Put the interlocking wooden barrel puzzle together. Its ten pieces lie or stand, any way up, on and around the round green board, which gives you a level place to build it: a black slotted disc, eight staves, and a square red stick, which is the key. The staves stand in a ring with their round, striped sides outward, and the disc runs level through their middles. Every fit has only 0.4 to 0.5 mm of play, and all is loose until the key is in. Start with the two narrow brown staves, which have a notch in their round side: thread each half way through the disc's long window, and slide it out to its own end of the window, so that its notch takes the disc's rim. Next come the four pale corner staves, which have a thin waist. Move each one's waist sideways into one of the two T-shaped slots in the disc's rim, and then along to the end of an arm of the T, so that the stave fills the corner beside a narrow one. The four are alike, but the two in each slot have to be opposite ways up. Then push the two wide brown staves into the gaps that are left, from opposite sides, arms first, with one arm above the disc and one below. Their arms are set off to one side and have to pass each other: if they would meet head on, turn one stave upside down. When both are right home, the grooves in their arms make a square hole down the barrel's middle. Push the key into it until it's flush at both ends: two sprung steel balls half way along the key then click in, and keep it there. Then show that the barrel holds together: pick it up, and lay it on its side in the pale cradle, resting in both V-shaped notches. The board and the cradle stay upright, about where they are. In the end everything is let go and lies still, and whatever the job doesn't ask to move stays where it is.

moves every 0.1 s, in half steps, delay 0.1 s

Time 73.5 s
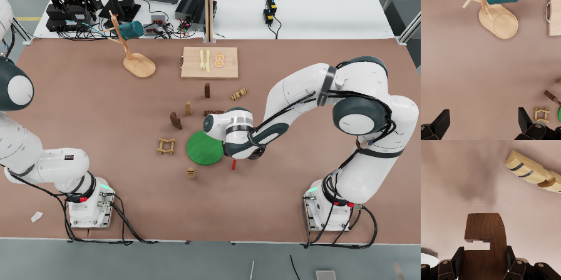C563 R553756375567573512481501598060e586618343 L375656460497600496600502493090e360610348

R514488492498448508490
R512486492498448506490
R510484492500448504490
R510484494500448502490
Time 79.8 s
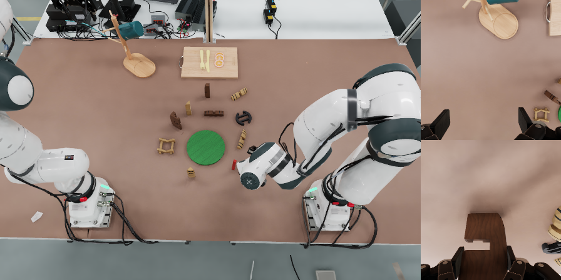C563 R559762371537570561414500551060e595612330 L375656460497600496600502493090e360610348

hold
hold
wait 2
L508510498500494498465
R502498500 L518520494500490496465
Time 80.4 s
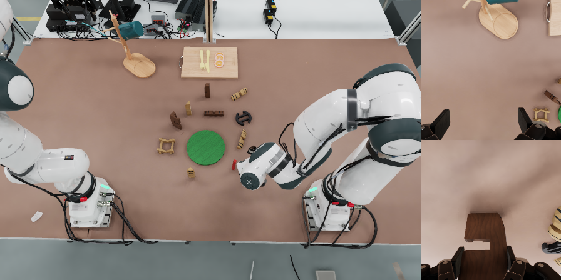C563 R559762371537570561414500551060e595612329 L375656460497600496600502493089e360610348

L538542487502478494466
R502500500 L556562483502468490483
L556560481504470490500
R502500500500500500522 L559564472504466490500
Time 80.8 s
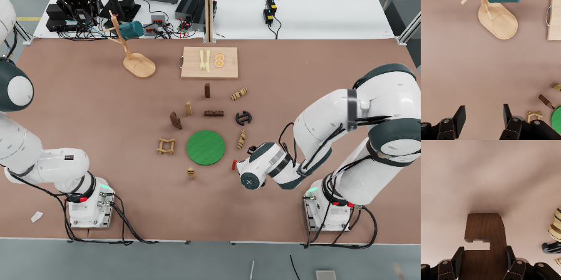C563 R559762371537570561414500551060e595612329 L381662460501600496600499504054e360610347

R502500500500500500522 L559564468504464488500
R502500500500500500522 L553556467504466488500
R502500500500500500516 L557562465502464488500
L559566464502460488500
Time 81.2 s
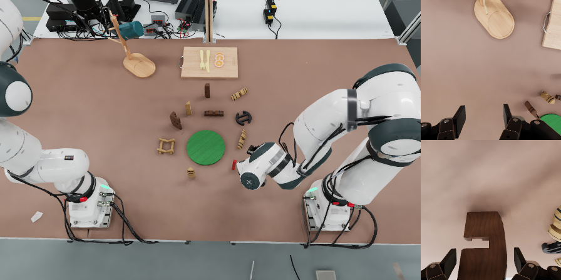C563 R559762371537570561414500551081e595612329 L388670458506600496598495518054e361609344

L555560469502464488500
L557564469502462488500
L559566468502460488500
L553558471502464488500
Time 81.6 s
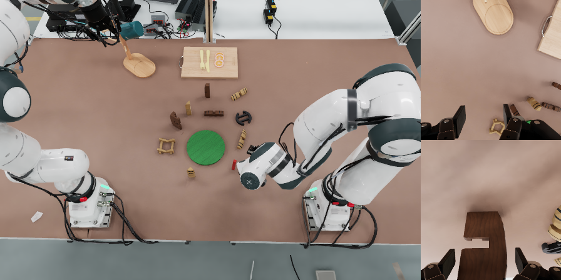C563 R559762371537570561414500551082e595612329 L396679455512599497593490535054e362609340

R500496496 L557562467500464488500
R498492492 L559564466500462488500
R496490492 L553558469500464488500
R492480482 L555560469500462488500
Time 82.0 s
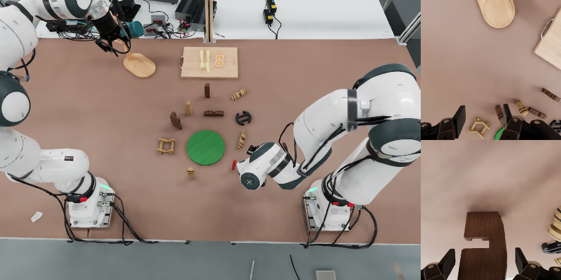C563 R559762371536570562414500550082e595612329 L406689452518598498584485552054e362608338

R489472474 L557562469498460486500
R489470470 L549556471498464488500
R487464462 L553560469498462488500
R485460460 L555562469496460488500
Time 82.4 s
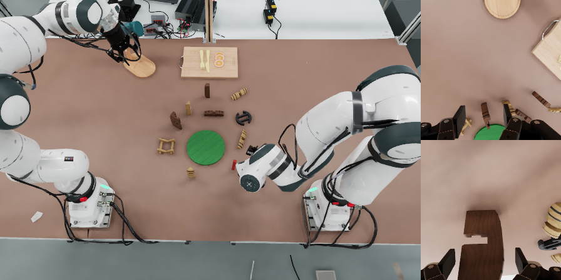C563 R557759369535569563414498550082e597611326 L414699449524597499573482566054e363608337

R485464462 L551556471496464488500
R485456464 L553558471496464488500
R485450464 L555562473494462486500
R485452468 L551558477494464488500
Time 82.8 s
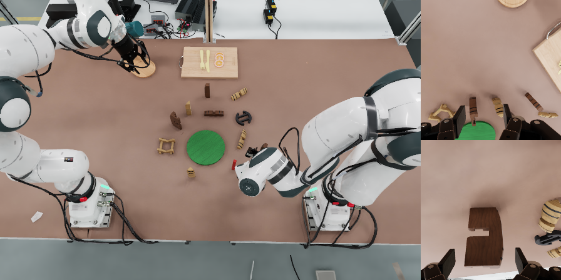C563 R555754365535569563414498550082e602609322 L422707446530595501560481578054e364608337

R485434474 L555564477492462488500
R487420478 L559568478492462486500
R490420482 L556564483492464486500
R490412484 L558568480490464486500
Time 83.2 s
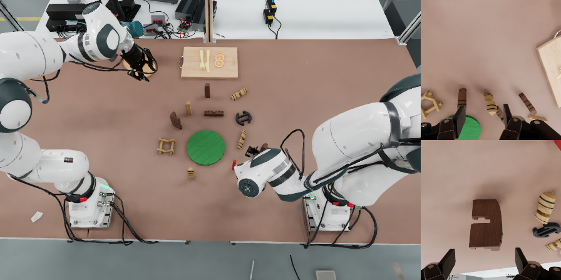C563 R554745363536569563414499551082e609608316 L430716442535594502545481587054e365609338

R494410486 L560572480490462486500
R496420486 L554564483490466486500
R496438486494500500500 L556568481488464486500
R496456486492500500500 L558570480488464486500
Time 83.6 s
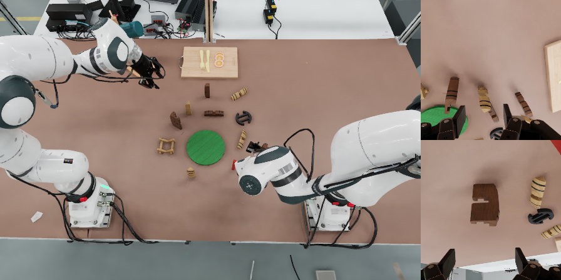C563 R554734363535568564414498550082e619608310 L437724440540591503531483593054e366609342

R498474486492502498500 L552564483488466488500
R502486486492502496500 L556568481488466488500
R502492486490502496500 L558568480486464486500
R500494484490502496500 L552564483488466488500
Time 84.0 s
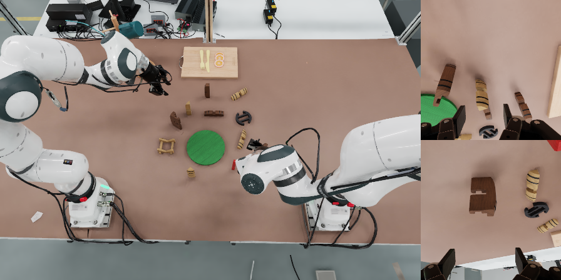C563 R553729363534568565413496550082e624608308 L446733437546589504516488598054e368611348

R500496484490502496500 L546560483488470488500
R500496484490502496500 L540554487488472490500
R500496484492502496500 L532544489490476492500
R498498484492502496500 L528536493492478494500
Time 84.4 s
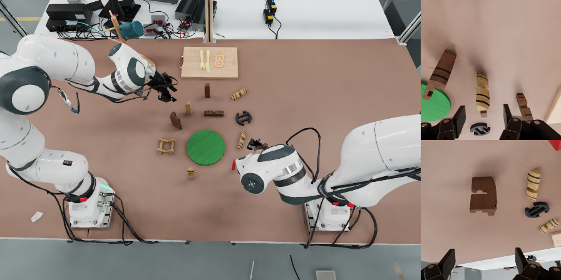C563 R554729363534568565413497550082e624608308 L453741434551586504502494600054e370613355

R498498484492502496500 L526528495494482494500
R496496488492502498500 L524520497496484494500
R494496492 L520518499496486496500
R496496496 L518516500496488496500
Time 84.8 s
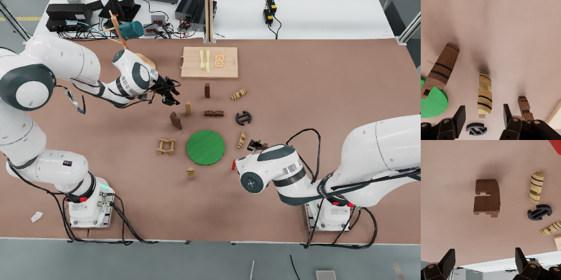C563 R554729361536569563414499550082e624608308 L456745433552585505495497600054e371615358

L518518500496488496500
L518518500496486496500
L516516500498488496500
L512512500500492498500
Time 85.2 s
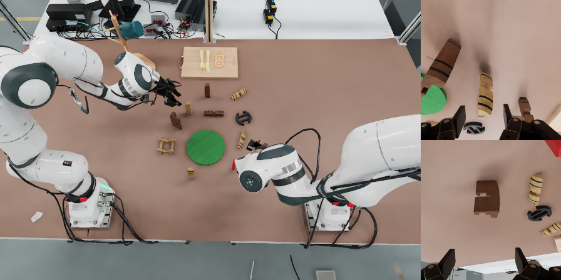C563 R553728361536570562414500551082e625608308 L457747433554584505491500600054e372616360

L510508502500494500500
L506506504
L504504504
L502504504
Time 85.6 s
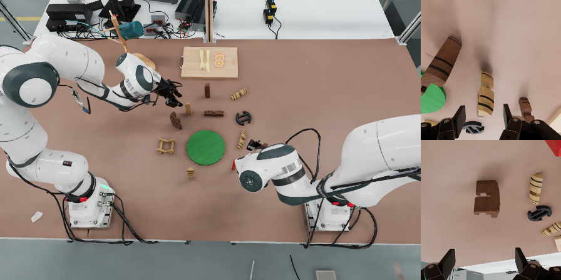C563 R553728361536570562414500551082e625608308 L458748432554584505490500600054e372616361

L502504502
L502504502
L502504500
hold
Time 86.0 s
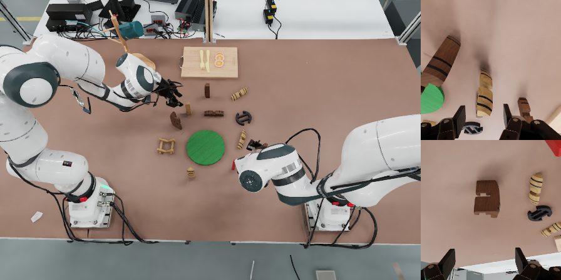C563 R553728361536570562414500551082e625608308 L459748433554584506489500599054e373616361

hold
hold
hold
hold
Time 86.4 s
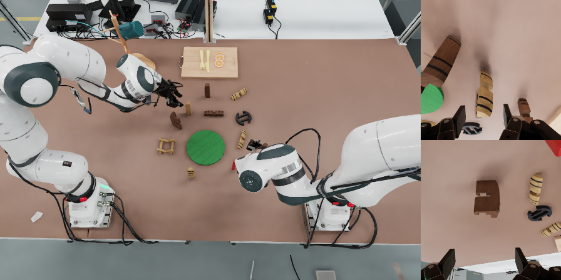C563 R553728361536570562414500551082e625608308 L459748433554584506488500599054e373617362

L500498502502506500500
L500498502502510502500
L502500504502524506500
L502502504504536512500
L504502504502546514500
L504504504502550514500
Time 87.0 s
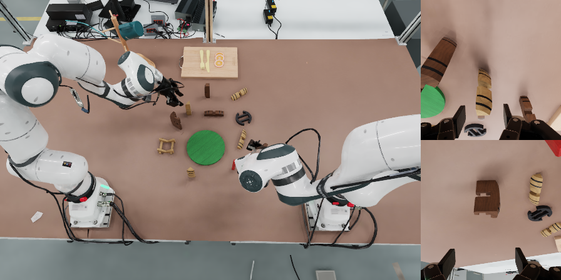C563 R553728361536570562414500551082e625608308 L460748434551586503501497600054e373617363

L504504504500552514500
L504506504500554514500
L502506504500554514500
L502506504500556512500
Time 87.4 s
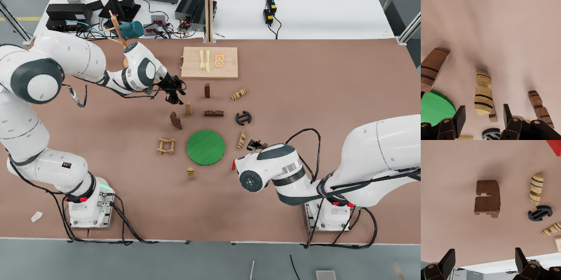C563 R554728361536570562414500551082e625608308 L461747435545589492524496597054e374619366

L500508504498558510500
L498508506498560510500
L494508508498560510500
L494508510498560508500
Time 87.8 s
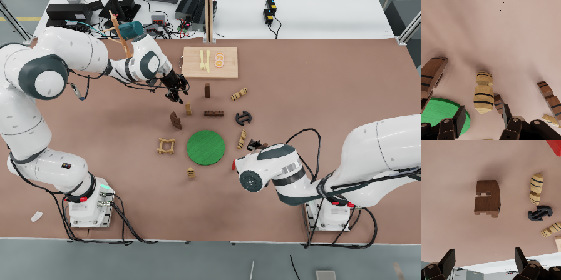C563 R554728361536570562414500551082e625608308 L463747435539590483545497589054e375621370

L494508510496560506500
L494508510496560506500
L492508512494560506500
L492508512494560504500
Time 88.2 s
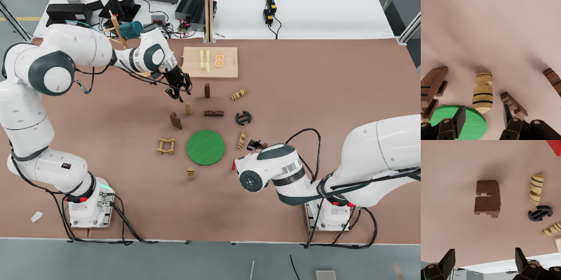C563 R554728361536570562414500551082e625608308 L464747436531591471569499572054e376626376

L490508514492560504500
L490508516492560502500
L488506516492560502500
L490506516490560500500
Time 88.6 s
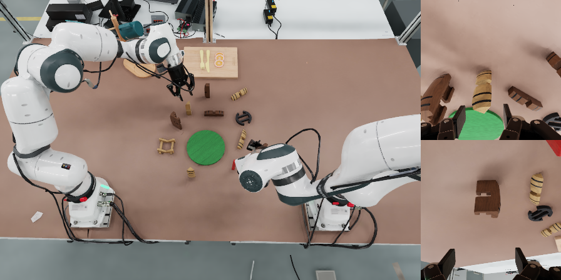C563 R554728361536570562414500551082e625608308 L465747437522589461586501551054e379633382

L490506516490560498500
L490504518488558498500
L489504520488556496500
L489504520488554496500
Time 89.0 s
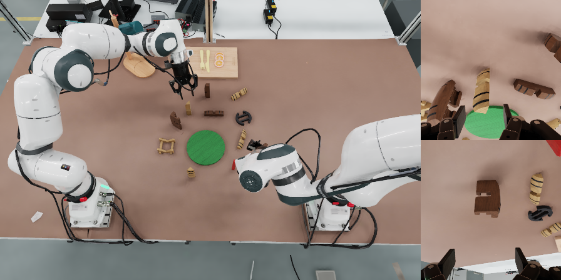C563 R554728361536570562414500551082e625608308 L466747437514587453595501530054e382640388

L487502520490546496500
L486502518492536498500
L482502516494526500500
L478500515496518502500
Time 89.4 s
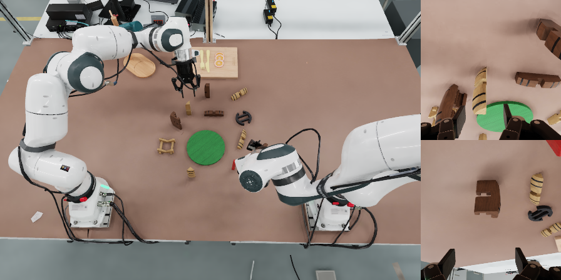C563 R554728361536570562414500551082e625608308 L467748438508584447599498512054e386648392

L476498511498512504500
L474496511500510504500
L472496509500510504500
L470496507500510504500
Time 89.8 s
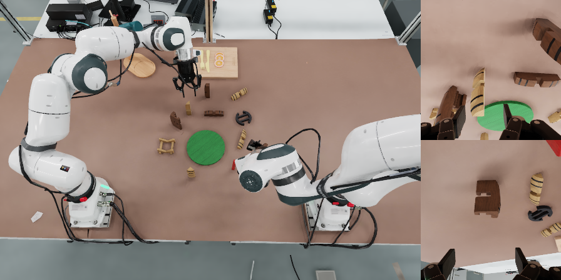C563 R553728361536570562414500551082e625608308 L468748439507584445600498509054e387651393

L476496507500508504500
L486498504
L492500502
hold
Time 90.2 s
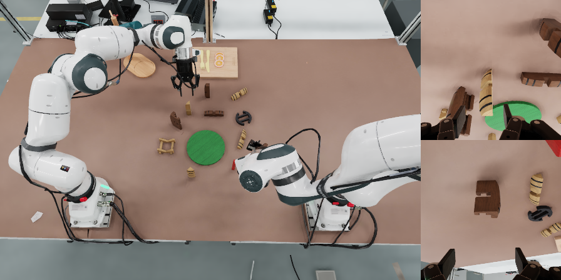C563 R553728361536570562414500551082e625608308 L465748440502584446600500505054e387651393

hold
hold
hold
hold
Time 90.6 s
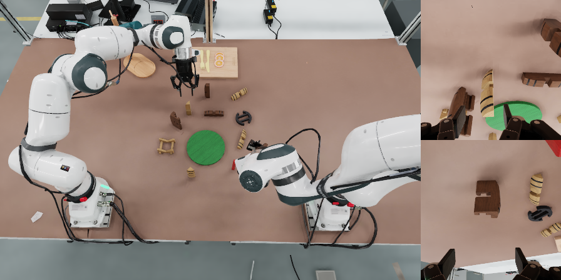C563 R553728361536570562414500551082e625608308 L465748440503584445600500505054e387652394

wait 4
L500502498
hold
L500508494
L500512490
L500518488
L500524484
L502526484
L504528486
L504528486
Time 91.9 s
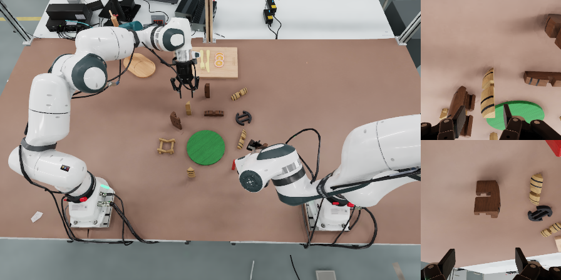C563 R553728361536570562414500551082e625608308 L464750438502583444600501504054e387652394

L504528486
L504526486
L504526486
L504524486
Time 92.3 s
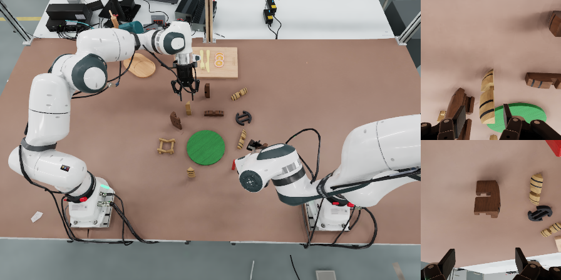C563 R553728361536570562414500551082e625608308 L464753436502583444600501504054e387652394

L504524488
L502518490
L502518490
L502518490
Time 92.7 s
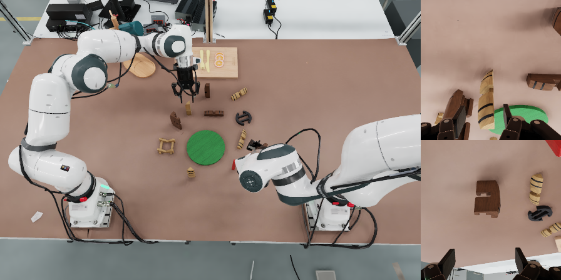C563 R553728361536570562414500551082e625608308 L465756435502583444600501504054e387652394

L502518490
L502516490
L502512494
L502508496
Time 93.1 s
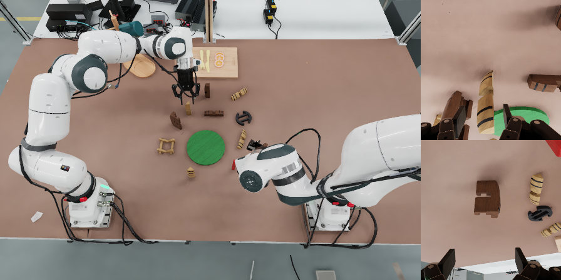C563 R553728361536570562414500551082e625608308 L465757433502583444600501504054e387652394

L500506498
L500506498
L500506498
L500504496
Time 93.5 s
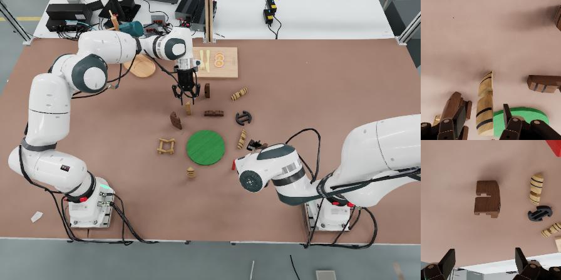C563 R553728361536570562414500551082e625608308 L465758433502583444600500504054e387652394

L498500496
L496496498
L496494498
L496494500
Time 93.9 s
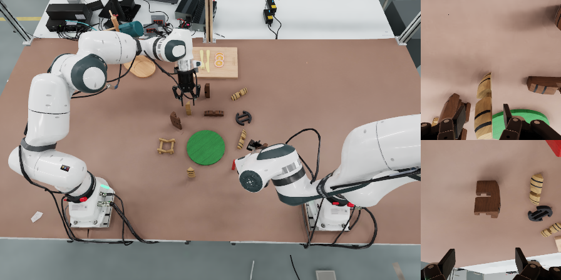C563 R553728361536570562414500551082e625608308 L465759433502584446600500505054e387651393

L498496500
L500500502
hold
hold
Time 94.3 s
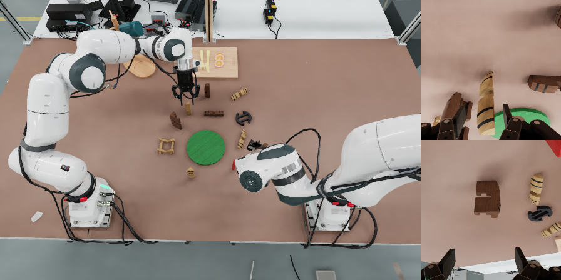C563 R553728361536570562414500551082e625608308 L465758433502584446600500505054e386650393

L504502500
L504502498
L504502498
L504502498
L506502500
L506502500
L506502500
L506502500
L504502500
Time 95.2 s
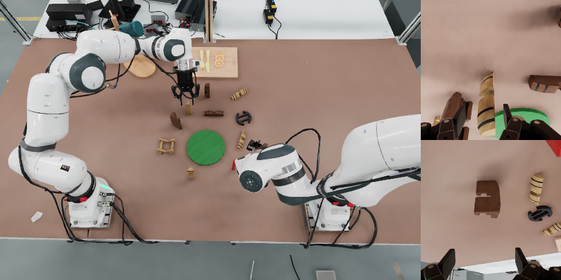C563 R553728361536570562414500551082e625608308 L465758433503584446600500505054e386650393

L504502500
L504502502
L504502502500498500460
L502502502500498500460
L502500502500498500460
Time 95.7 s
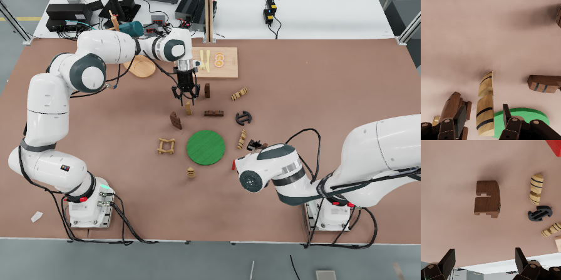C563 R553728361536570562414500551082e625608308 L465758433503584445600500505045e386650393

L500500502500500500464
L500500502500500500475
L500500502500500500476
L500500502500500500476
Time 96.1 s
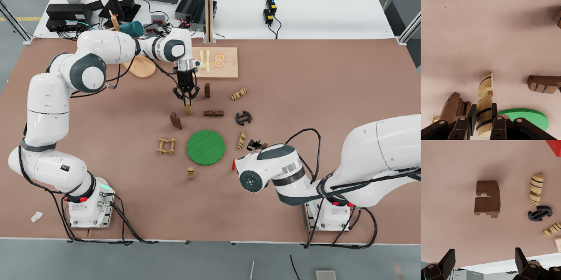C563 R553728361536570562414500551082e625608308 L465758433503584445600500506025e386650393

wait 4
L500492500
L500484500
L500462498502500502490
L500442496506500504490
L496422492516498512490
L492404488525494519490
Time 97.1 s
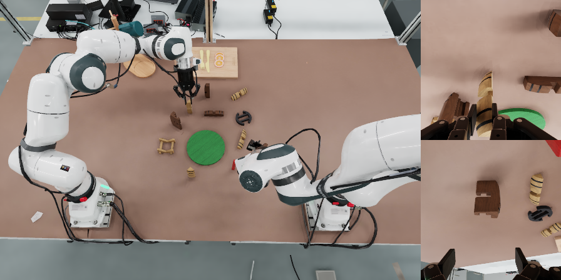C563 R553728361536570562414500551082e625608308 L467755435504585448600499506024e387648391

L486398482535492527490
L475404481543492533490
L469418481551492535490
L468432483553490535490
